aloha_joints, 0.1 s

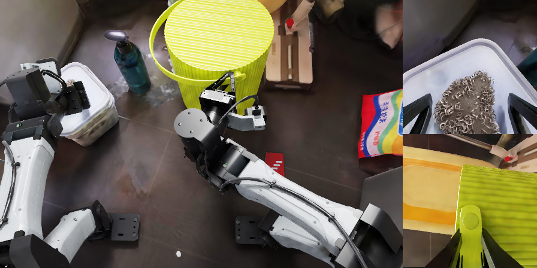R joints 53 69 41 12 71 95, 303 -94 281, 94 -33 -9, -14 -14 -98, 21. L joints 16 65 44 -22 0 0, 323 319 170, 71 19 -68, 27 -96 0, 85. Camera -13 -40 835, 33 1 -94, 2 -100 0
[0.272, 1.133, 0.761, -0.381, 0.003, -0.001, 0.87, 0.919, 1.199, 0.716, 0.207, 1.241, 1.651, 0.21]

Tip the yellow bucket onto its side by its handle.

[0.275, 1.128, 0.853, -0.515, 0.006, -0.001, 0.87, 0.979, 0.992, 0.857, -0.516, 1.242, 1.844, 0.00]
